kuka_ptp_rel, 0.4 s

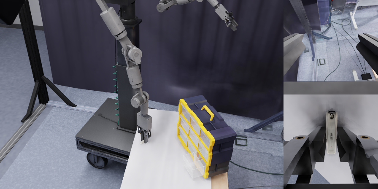R joints 122 -96 -116 16 62 17 -83, 307 -359 16, 0 0 -100, 92 -39 0, 15. L joints 75 94 -95 -100 9 66 -17, 695 471 530, 75 0 -67, 1 -100 1, 74. Torso joints 271. Base. Camera 838 -1733 1381, -31 77 -56, 93 37 0

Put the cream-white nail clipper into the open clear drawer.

R: PTP_REL {A1 1.98, A2 0.02, A3 7.50, A4 6.57, A5 5.16, A6 -3.65, A7 -14.44}
R: GRIP(0.0)
